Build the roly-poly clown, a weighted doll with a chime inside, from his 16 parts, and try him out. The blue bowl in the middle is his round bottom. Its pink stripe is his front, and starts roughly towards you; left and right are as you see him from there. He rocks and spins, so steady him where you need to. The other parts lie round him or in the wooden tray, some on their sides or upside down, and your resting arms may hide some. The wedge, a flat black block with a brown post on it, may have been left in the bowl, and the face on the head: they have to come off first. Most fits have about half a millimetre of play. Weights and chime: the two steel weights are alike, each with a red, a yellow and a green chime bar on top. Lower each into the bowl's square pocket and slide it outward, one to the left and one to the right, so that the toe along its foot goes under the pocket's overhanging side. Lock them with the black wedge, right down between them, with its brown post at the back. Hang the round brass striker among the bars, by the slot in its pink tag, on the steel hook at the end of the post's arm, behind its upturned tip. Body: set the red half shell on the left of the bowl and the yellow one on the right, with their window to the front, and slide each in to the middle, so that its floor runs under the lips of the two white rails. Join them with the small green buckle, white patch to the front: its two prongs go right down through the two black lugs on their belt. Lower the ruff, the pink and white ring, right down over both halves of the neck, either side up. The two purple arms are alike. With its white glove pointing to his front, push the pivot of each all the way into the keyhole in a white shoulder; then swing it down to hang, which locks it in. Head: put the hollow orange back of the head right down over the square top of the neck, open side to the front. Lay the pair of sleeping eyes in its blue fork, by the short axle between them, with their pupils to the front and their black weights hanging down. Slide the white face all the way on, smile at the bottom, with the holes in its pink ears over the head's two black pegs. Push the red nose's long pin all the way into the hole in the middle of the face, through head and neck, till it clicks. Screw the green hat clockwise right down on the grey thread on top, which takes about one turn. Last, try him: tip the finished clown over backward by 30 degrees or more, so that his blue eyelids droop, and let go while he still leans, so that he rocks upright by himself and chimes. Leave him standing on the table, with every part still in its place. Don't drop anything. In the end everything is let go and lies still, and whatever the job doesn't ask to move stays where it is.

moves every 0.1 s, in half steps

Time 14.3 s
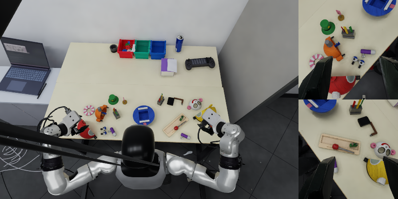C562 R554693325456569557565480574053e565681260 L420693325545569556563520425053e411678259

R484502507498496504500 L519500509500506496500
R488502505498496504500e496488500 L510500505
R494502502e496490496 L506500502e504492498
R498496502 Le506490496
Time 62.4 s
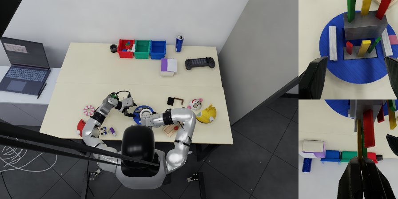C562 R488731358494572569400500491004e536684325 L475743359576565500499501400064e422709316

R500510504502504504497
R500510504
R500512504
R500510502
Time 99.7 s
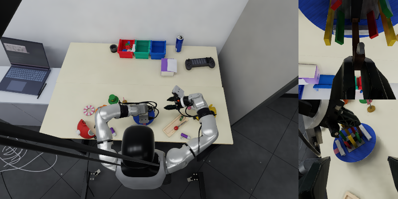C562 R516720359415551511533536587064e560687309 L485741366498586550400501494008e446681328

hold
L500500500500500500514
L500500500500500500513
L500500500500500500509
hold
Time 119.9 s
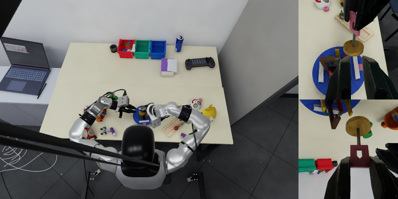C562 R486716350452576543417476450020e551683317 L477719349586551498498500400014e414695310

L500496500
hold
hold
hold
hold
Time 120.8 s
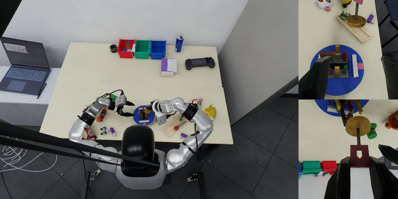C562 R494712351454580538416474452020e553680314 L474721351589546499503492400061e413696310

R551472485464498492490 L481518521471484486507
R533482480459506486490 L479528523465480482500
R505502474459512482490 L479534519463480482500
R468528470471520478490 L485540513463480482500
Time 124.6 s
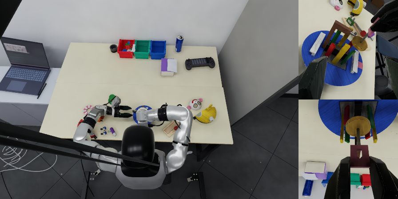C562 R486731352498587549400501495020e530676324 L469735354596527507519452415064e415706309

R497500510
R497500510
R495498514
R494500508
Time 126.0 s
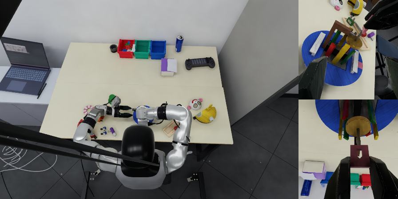C562 R485731355498587549400501495020e530676324 L469735354596527507519452415064e415706309

R500500498508500502490
R502500500510498501490
R502502502510500499490
R504502502510500499490
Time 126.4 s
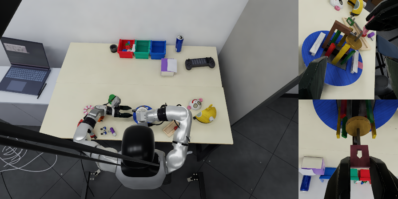C562 R484731354496584554400500493020e530676324 L469735354596527507519452415064e415706309

R504504500508500500490
R506504498508500500490
R506504500508502500490
R504504500508502500490
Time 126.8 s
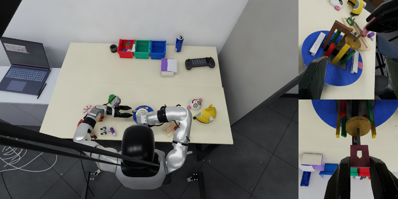C562 R484731354496581558400500493020e530677324 L469735354596527507519452415064e415706309

R504506500508500500490
R504506498510500499490
R504506500510500499490
R504508500508500500490
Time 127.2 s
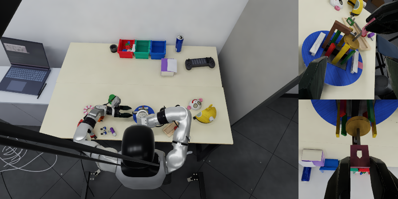C562 R485732354495578563400500493020e529677325 L469735354596527507519452415064e415706309

R504516500506500500490
R504518502
R504520504
R502516502502500500490
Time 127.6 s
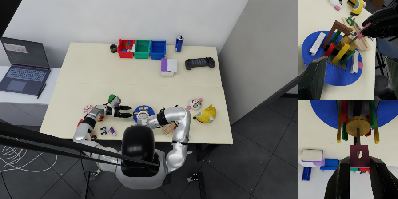C562 R485734354496577564400500493020e529679325 L469735354596527507519452415064e415706309

R502512502
R502510504498502500490
R502510502494500498490
R502510500492500498490
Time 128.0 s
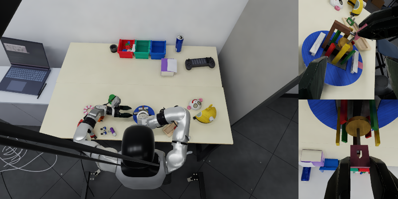C562 R485735355495577564400500492020e529680326 L469735354596527507519452415064e415706309

R502508498490500499490
R502506500490502501490
R504506500490502501490
R502504500490502501490
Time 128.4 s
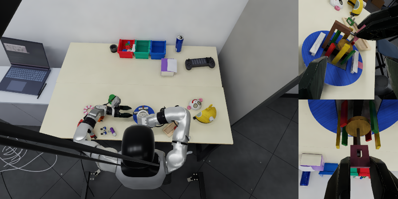C562 R485736355496580560400500492020e529680325 L469735354596527507519452415064e415706309

R502506500490502501490
R502506500490502501490
R502504500490500501490
R502504500490502499490
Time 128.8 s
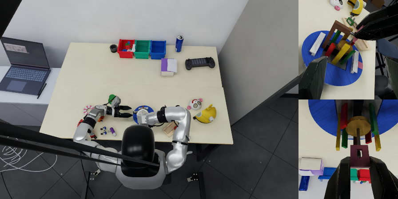C562 R485737355496583556400500492020e529680325 L469735354596527507519452415064e415706309

R502504498494502500490
hold
hold
hold
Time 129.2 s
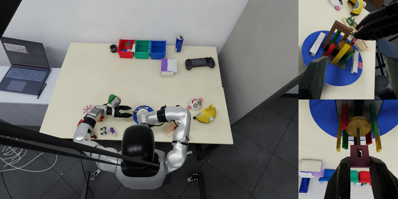C562 R485737355496583555400500493020e529680325 L469735354596527507519452415064e415706309

hold
R500502502498500500490
R500500506
R501500510496500498490
R499500510
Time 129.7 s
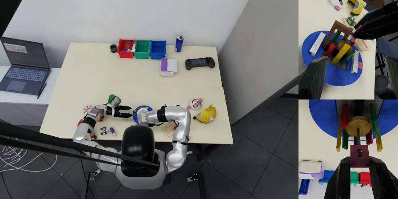C562 R485737356496584554400500493020e529680325 L469735354596527507519452415064e415706309

R499500512
R499498510
R498498508
hold
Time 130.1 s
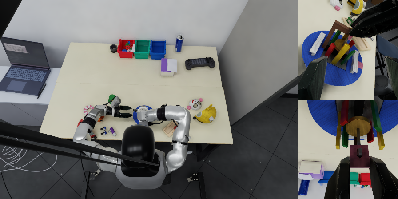C562 R485737358496585553400500493020e529680325 L469735354596527507519452415064e415706309

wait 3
R500500500
hold
R500502500498500500490
hold
R500504500496500500490
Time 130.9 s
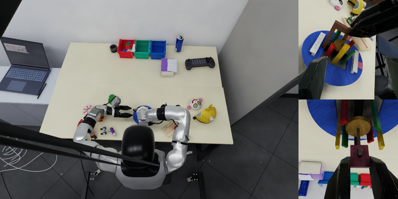C562 R485737358496585552400500493020e529680326 L469735354596527507519452415064e415706309

R500504500
R500504500496500500490
R500506498
R500506498496498500490
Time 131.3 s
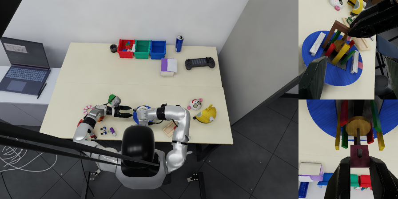C562 R485738358496586551400500493020e529680326 L469735354596527507519452415064e415706309

R500506498496498500490
R502504498
R502504500
hold
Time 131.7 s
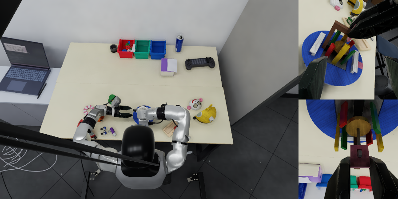C562 R485738358496586550400500492020e529680326 L469735354596527507519452415064e415706309

hold
hold
hold
R500500500500500500514
R500500500500500500513
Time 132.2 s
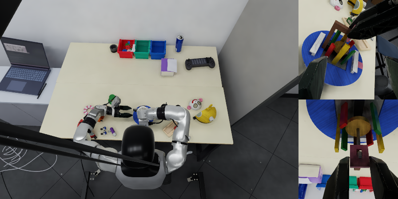C562 R485738358496587550400500492026e529680326 L469735354596527507519452415064e415706309

R500500500500500500511
hold
R501482490
R501462480
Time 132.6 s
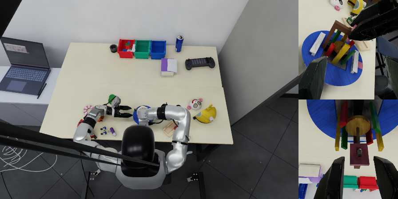C562 R485737357496587550400500492032e529679325 L469735354596527507519452415064e415706309

R500450470
R500450466
R501468476
R499488488
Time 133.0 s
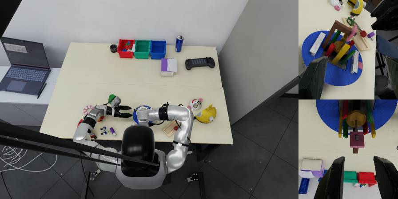C562 R485729353495587550400499492032e531675323 L469735354596527507519452415064e415706309

R498498496
hold
hold
R530500502500512498491
R560500505500524498491
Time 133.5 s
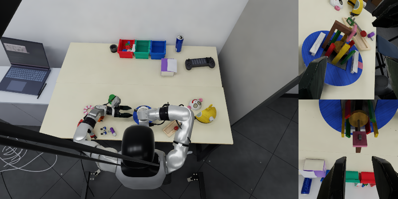C562 R488729353497586550400499496026e533675323 L469735354596527507519452415064e415706309

R552502503500520500495
R556508501498520498500
R568510502498524498500
R574508504498528498500
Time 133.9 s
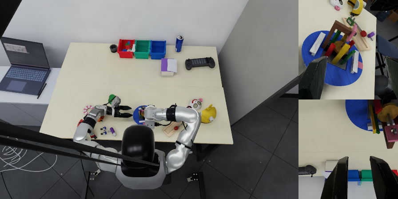C562 R499729354505587550401499511024e540675320 L469735354596527507519452415064e415706309

R574510504500528498500
R576508504500530498500
R574508504498528498500
R574508504498526496500
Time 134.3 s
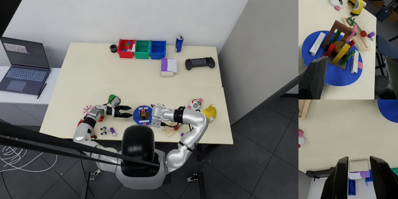C562 R512729355514587548405499530024e547675316 L469735354596527507519452415064e415706309

R578508506498528496500
R572508504498526496500
R574508506500526498500
R578508506500528498500
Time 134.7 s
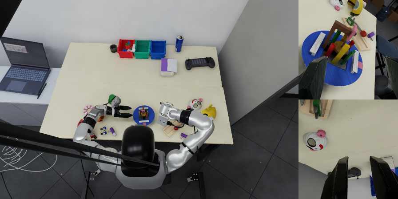C562 R525730356522587544411499546024e553676312 L469735354596527507519452415064e415706309

R574508506500526498500
R574506506500526496500
R579506508498528496500
R574506506498528496500
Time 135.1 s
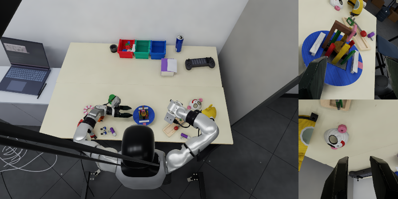C562 R539730358530587539421499561024e557677308 L469735354596527507519452415064e415706309

R576508506498528498500
R580508506498530498500
R574508504498528498500
R574508504498528498500
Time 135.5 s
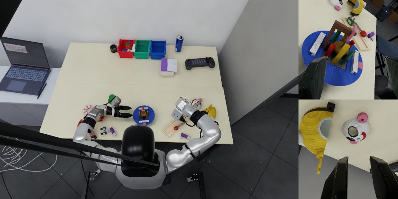C562 R552730359537587533433500574024e559678306 L469735354596527507519452415064e415706309

R580508506498530498500
R574506504498528500500
R574506504498528500500
R570506502498526500500
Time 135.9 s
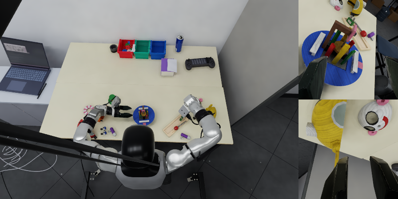C562 R565731360543587526447500585024e560679305 L469735354596527507519452415064e415706309

R564508503498524500500
R548506501498518500500
R540506502498516500500
R534506500498512498500
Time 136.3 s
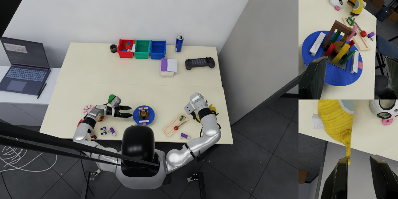C562 R573731361545587521457500590024e560680306 L469735354596527507519452415064e415706309

R530506500498510498500
R526504499498508500500
R522504499498508500500
R520506497498508500500
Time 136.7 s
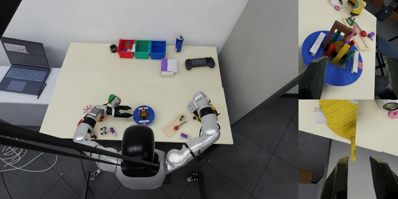C562 R577731361546587519462500593024e559681307 L469735354596527507519452415064e415706309

R518506499498506498500
R520506499498506498500
R514506497
R510506495
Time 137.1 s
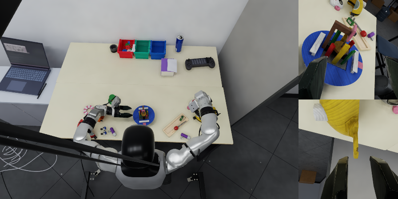C562 R580731362547586518465500594024e559681308 L469735354596527507519452415064e415706309

R504506496
R504504496
R504504496
R504504496
R504504496
R502504498
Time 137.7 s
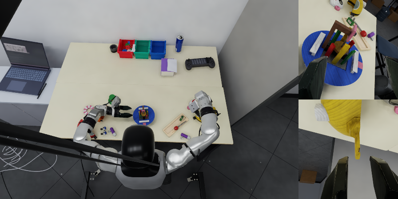C562 R580731361548586517465501594024e559681308 L469735354596527507519452415064e415706309

hold
hold
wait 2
R510516505500502502500
R521532509
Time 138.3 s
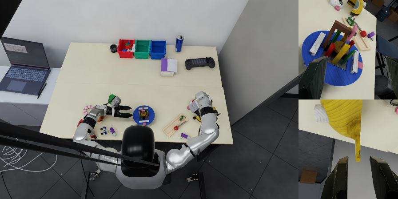C562 R581734362547587516465501594024e558682309 L469735354596527507519452415064e415706309

R525538511
R527534511504502500500
R525532509
R522530507
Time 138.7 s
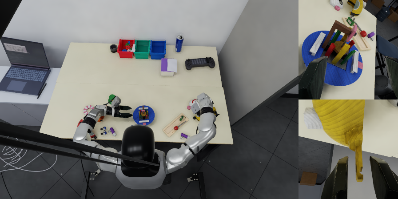C562 R585741363547587517466500594024e557686312 L469735354596527507519452415064e415706309

R514516505
R510504501
R506498500500500500477
R504498498500500500477
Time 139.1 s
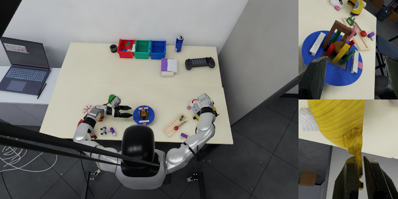C562 R586742364547587517466500594008e557688313 L469735354596527507519452415064e415706309

R504498498500502500491
R502500498500502500495
R504498498500502500495
R502498500500500500495
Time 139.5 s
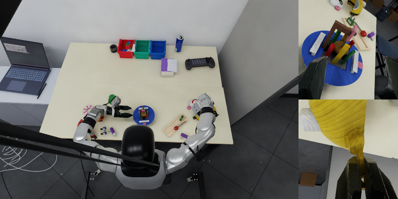C562 R586742364546587517466499594006e557688312 L469735354596527507519452415064e415706309

R502482500
R502464500
R500450500
R500450500
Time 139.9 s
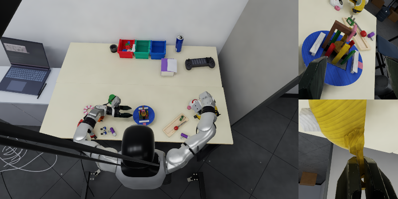C562 R586736364547587517466500594006e557686312 L469735354596527507519452415064e415706309

R500468500
R498484502
R498494502
R498494504
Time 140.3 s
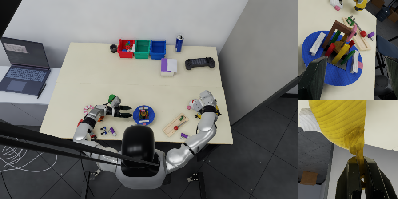C562 R587734363547587517466500594006e557684311 L469735354596527507519452415064e415706309

R498494504
R498494504
R498496504
hold
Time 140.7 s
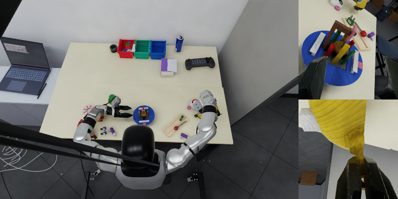C562 R586734364546587517466499594006e557684311 L469735354596527507519452415064e415706309

hold
hold
hold
R470492500500488502495 L506502506502500508500
R440486501500478504495 L513506511505500518500
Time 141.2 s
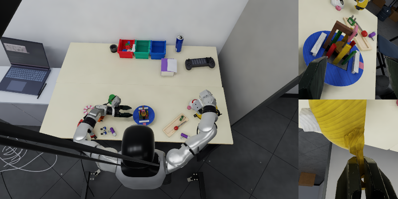C562 R584732364544587519463498593006e557683310 L469735355595529507521453414064e415706309

R442490501500478502495 L515506509503500518500
R438494501498476502495 L514512507503502518500
R432490500500472502495 L514514507503502520500
R422488500500470502495 L515514509505500522500
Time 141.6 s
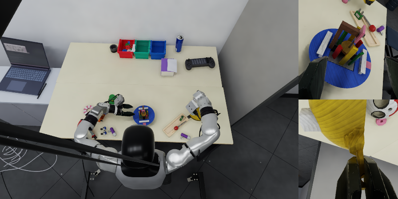C562 R572730364539588525449498586006e559680307 L472736357591540508526458413064e416704312

R420488500500468502495 L512514507505500520500
R416488501500468502495 L512514507505500518500
R420488498500468502495 L512512507505502518500
R418488498500468502495 L508508504503502512500
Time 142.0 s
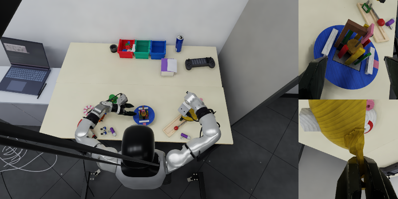C562 R558728363532589531434497575006e559678306 L473738358587549509530463412064e417703313

R418488498502468500495 L504504500
R420488498502468500495
R418490496502468500495
R416488495502468500495
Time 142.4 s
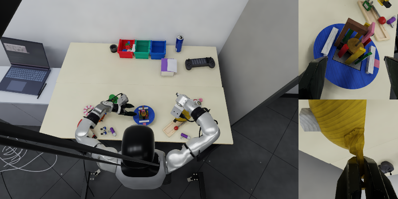C562 R544727363526589537421497561006e557677307 L474739358586550509530463412064e417703313

R418490494502468500495
R418490494502468500495e487504517
R415490493502468500495e485504521
R420490494502468500495
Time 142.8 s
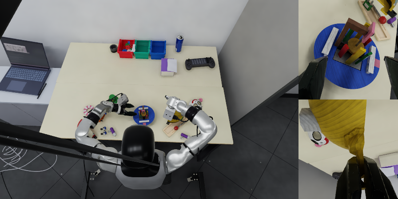C562 R530725361518589541411498545006e554676311 L474739358586550509530464412064e417703313

R422490494504468498495
R420492494504468498495
R422494494504470498495
R424496494504470498495
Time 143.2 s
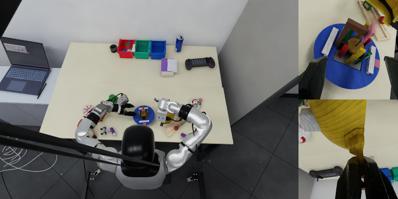C562 R516725360512589545404499527006e549676315 L474739358586550509530464412064e417703314

R430500496504472498495
R436500495504474498495
R450498499502480500495
R460498500502484500495
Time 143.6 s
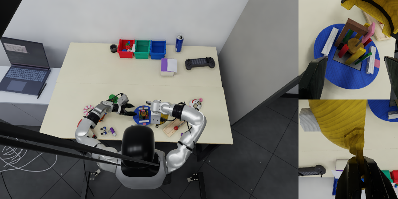C562 R506725359507588546401501513006e544675319 L474739358586550509530464412064e417703314

R466500502502486500495
R470502500504488500495
R474500501504490500495
R478500501504492502495
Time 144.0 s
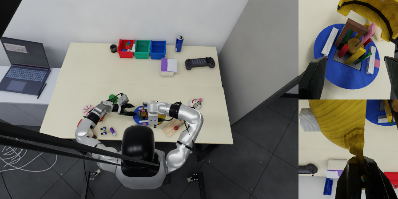C562 R501726359505588547400502507006e541676320 L474739358586550509530464412064e417703314

R478500501502492502495
R480500503502492502495
R478500501502492500495
R484498501502494500495
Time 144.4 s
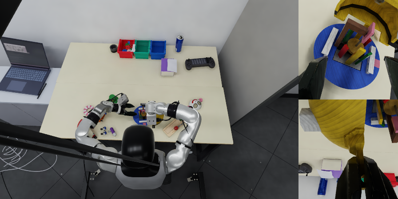C562 R498727358503588547400502503006e540676321 L474739358586550509530464412064e417703314

R490498503
R494496502
R494496502
R494496500
R494496500
